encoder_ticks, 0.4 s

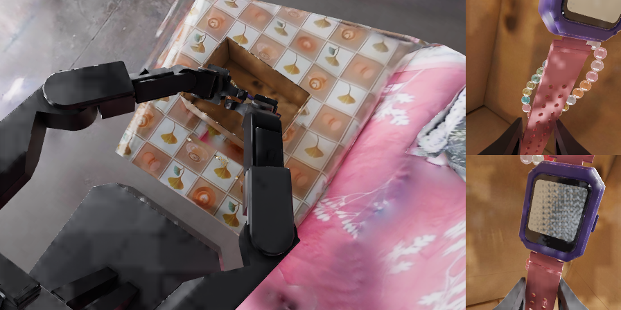R joints -75 15 93 -46 -17 43 30, 650 -129 71, 47 1 -88, 86 21 47, 24. L joints 74 -2 -101 34 47 -25 -39, 659 27 55, 47 -7 -88, -87 -20 -45, 25. Camera 344 -215 947, 16 11 -98, 55 -84 -1
1195,2217,3111,1529,1852,2540,2395,24,2890,2021,896,2435,2579,1760,1608,25

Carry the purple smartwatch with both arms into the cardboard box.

1226,2194,3129,1580,1872,2522,2379,19,2868,2050,883,2389,2563,1758,1632,18
